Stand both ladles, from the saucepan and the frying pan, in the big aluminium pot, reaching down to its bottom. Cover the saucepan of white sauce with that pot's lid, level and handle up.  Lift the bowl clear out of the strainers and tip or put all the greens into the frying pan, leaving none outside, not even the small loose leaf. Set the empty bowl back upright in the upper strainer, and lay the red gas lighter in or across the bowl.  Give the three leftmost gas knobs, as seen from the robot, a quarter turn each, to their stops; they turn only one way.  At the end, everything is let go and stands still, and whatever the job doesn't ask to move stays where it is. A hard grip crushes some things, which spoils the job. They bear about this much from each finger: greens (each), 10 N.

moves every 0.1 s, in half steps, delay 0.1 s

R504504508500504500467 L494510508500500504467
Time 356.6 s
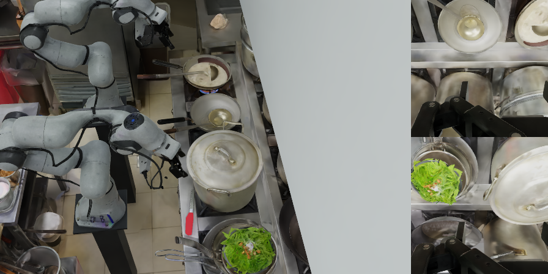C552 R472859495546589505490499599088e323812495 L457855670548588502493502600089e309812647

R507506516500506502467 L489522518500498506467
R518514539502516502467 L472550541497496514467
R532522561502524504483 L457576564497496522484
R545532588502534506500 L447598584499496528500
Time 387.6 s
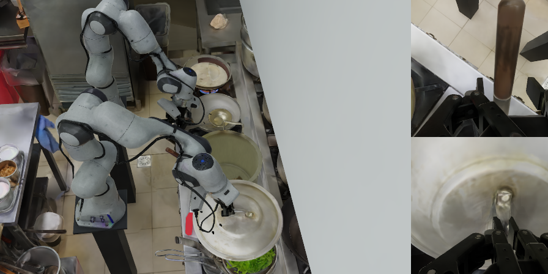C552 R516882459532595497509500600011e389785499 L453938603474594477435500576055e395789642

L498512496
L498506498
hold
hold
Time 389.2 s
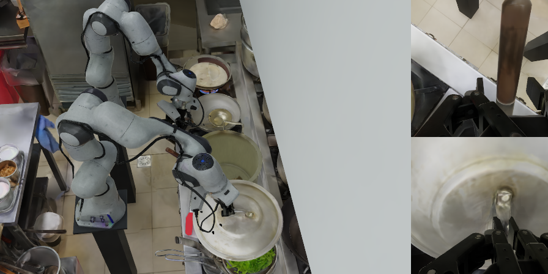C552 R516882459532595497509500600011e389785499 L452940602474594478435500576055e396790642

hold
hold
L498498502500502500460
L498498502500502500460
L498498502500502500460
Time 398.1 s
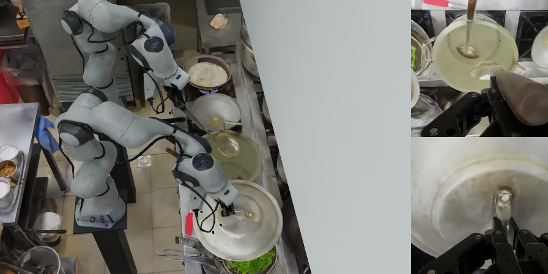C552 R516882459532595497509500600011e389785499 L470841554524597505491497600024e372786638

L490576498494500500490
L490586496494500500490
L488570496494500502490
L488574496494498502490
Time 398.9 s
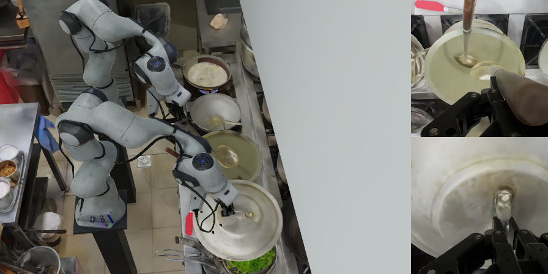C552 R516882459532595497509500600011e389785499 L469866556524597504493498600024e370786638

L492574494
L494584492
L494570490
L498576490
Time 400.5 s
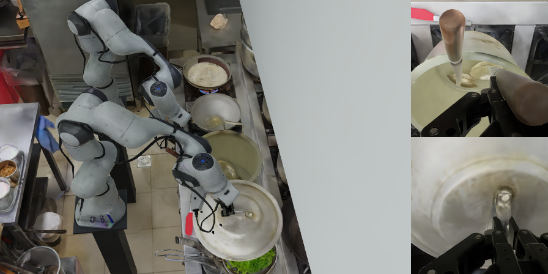C552 R516882459532595497509500600011e389785499 L469899559524597503492499600024e379787636

L503528480
L503524480
L503518480
L501516480
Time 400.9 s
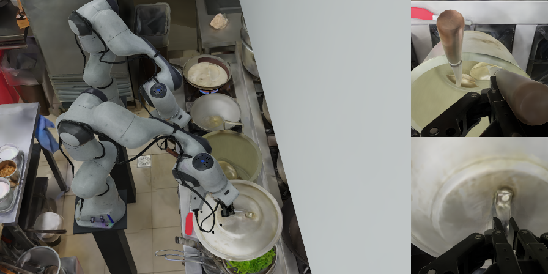C552 R516882459532595497509500600011e389785499 L469900559525597503492499600024e380787636

L501516480
L501516480
L501516480
L501514482
L501512486
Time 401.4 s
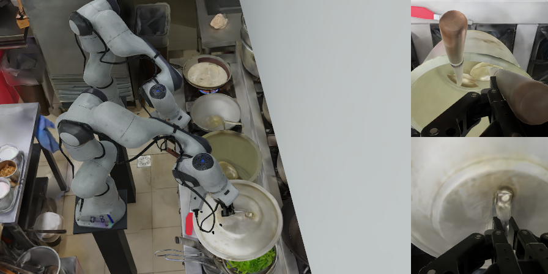C552 R516882459532595497509500600011e389785499 L469901558526597502491500600024e381787636

L502508490
L502504494
L502502496
hold
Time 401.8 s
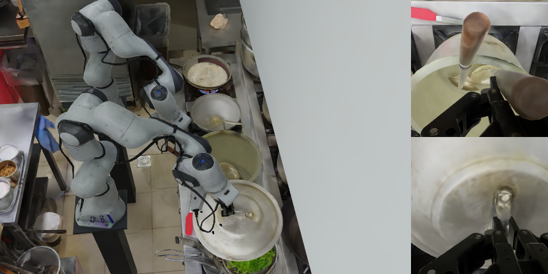C552 R516882459532595497509500600011e389785499 L469902556524597502491500600024e383788635

hold
hold
hold
L498498502502500498527
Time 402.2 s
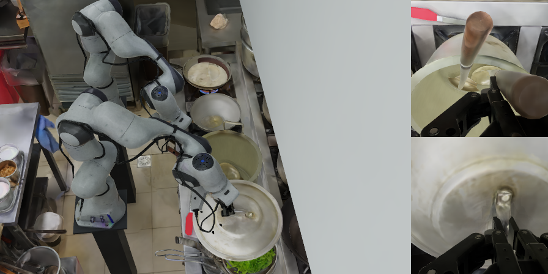C552 R516882459532595497509500600011e389785499 L469903556524597502491501600024e383788635

L498498502502500498527
L498498502500500498527
L498498502500500498518
L500498504500500498505
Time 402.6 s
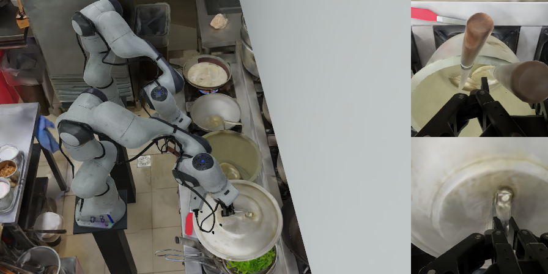C552 R516882459532595497509500600011e389785499 L469903556525597502491500600051e383788635

L498498504
L498498504
L498498504
L498498504
L498498504
L498498504
L498498504
R500498504 L494482504
R500496508500496500490 L490466504
R499490520500490500490 L480424501
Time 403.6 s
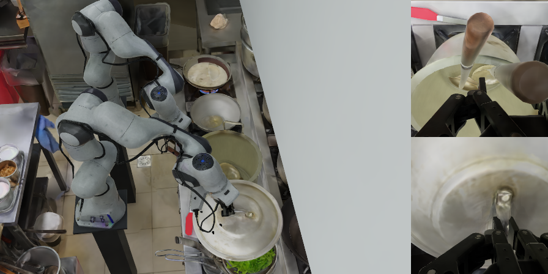C552 R516882459532595497509500600011e389785499 L469902556526597502492501600050e381787635

R499486530500484500490 L466386503
R498476548500476500490 L454352504
R496468562502470500490 L450332506
R493458580502464498490 L461328522500514502500
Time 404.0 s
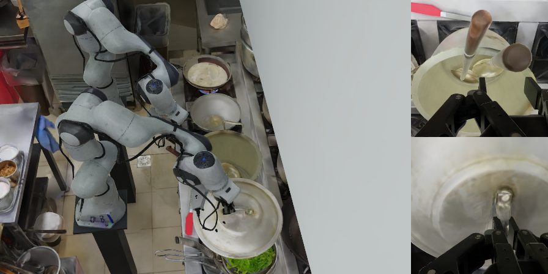C552 R516881462531595498501501600011e388785500 L466885556528596502490501600050e371786638

R490450592504458498490 L472336541498526502500
R488444608506452496490 L495366564496540500500
R485442618506448496490 L511392580494548500500
R487442628506446496490 L520422589494554498500
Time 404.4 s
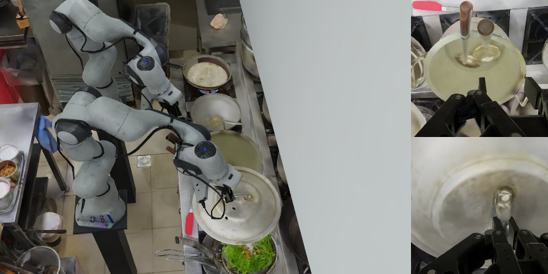C552 R516875475530595505479502598011e384785501 L467862563532595498505501600050e357786643

R487444632506444496490 L522444593494556498500
R486448640506444498490 L524454589492558498500
R486450644506444498490 L527454583490558496500
R488454650506444498490 L529452579488560494500
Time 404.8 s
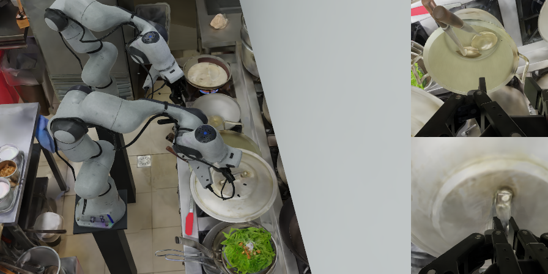C552 R514867496526596513450502587011e380785503 L474852581534593487535501594050e350787651

R488458656506444498490 L529450575488560494500
R488462660508446498490 L529450573488560492500
R487466664508448498490 L529450571488560492500
R487472664508450498490 L531454565488560494500
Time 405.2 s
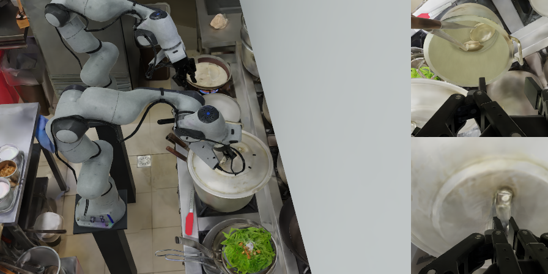C552 R512862516522596519431502573011e379785503 L480845594534591477556500583050e349788658

R487478666508452498490 L534456559488560494500
R489486666508456500490 L536460551488562496500
R493492666508458500490 L538462544490562498500
R497498666508458502490 L545468534490564500500
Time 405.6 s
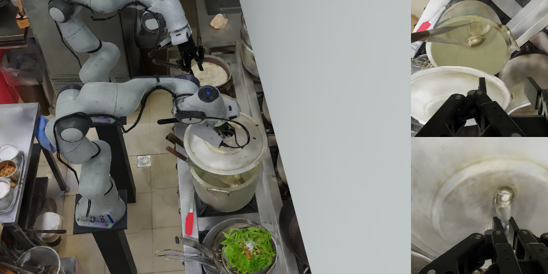C552 R509859539518596523417503556011e380785504 L486840607531589465577499564050e351788663

R499500666510460502490 L553476526492564502500
R501502666510460504490 L563484519494564502500
R501500668510460504490 L571490515494564502500
R501500668510460504490 L576496509496564502500
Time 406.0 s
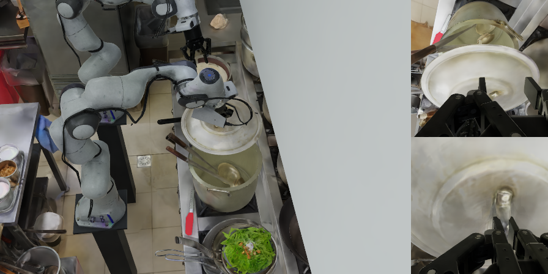C552 R507859562514596526408503539011e386785506 L491838616520587455592499539050e360787665

R501498668508460504490 L578500505496562502500
R500498658508462504490 L578502499496560502500
R502498648506464504490 L574504495498558500500
R505500622506470504490 L568504491498550500500
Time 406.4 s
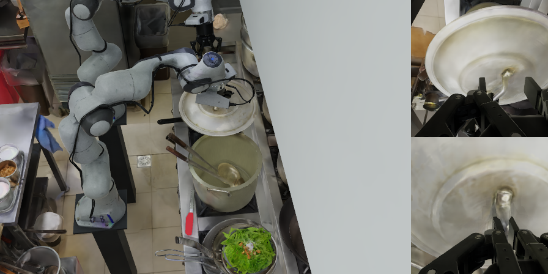C552 R505859586508595530402501522011e394786510 L499840620506587451599500513050e374786660

R508502602504474502490 L561502486498544500500
R509504572502480502490 L547498484496534500500
R508504552500484502490 L537496483496526500500
R507502530500488502490 L525492483496518500500
